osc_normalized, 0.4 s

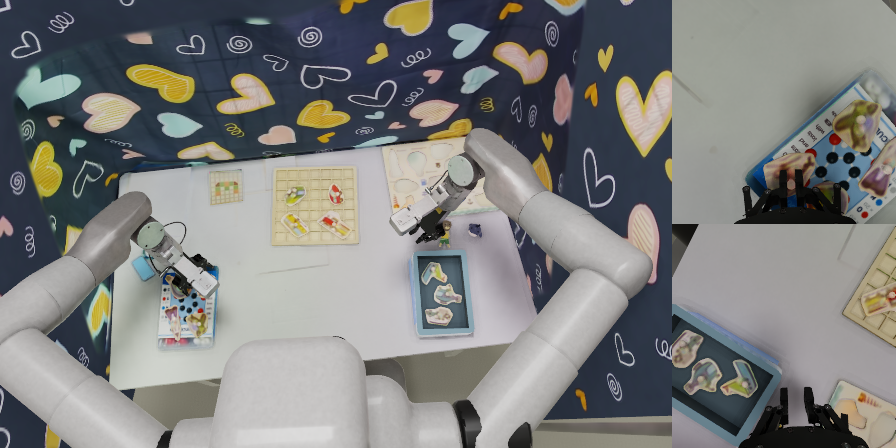R 413 -246 101, -18 33 -93, 87 48 0, 18. L 371 271 28, -21 -23 -95, -73 69 0, 8. Camera 27 -40 1206, 36 -2 -93, -9 -100 -2

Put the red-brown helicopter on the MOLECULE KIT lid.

[0.000, 0.000, 0.000, 0.000, 0.000, 0.000, 0.48, -0.001, -0.001, -0.002, 0.000, 0.000, 0.000, 0.33]
